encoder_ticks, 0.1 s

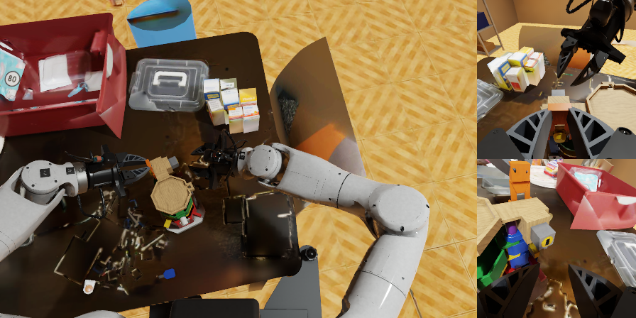R joints -6 -57 -20 -91 64 6 14, 473 98 191, 25 81 -52, 97 -18 19, 34. L joints -41 -11 63 -101 -70 -2 -41, 437 223 251, 39 -76 -51, -89 -45 -2, 23. Camera 69 -40 1194, 38 2 -92, 1 -100 -1
1984,1403,1822,1016,2781,2114,2203,34,1578,1926,2765,896,1252,2028,1582,23

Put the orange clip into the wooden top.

1984,1403,1822,1016,2781,2114,2203,33,1585,1922,2766,898,1249,2021,1587,19
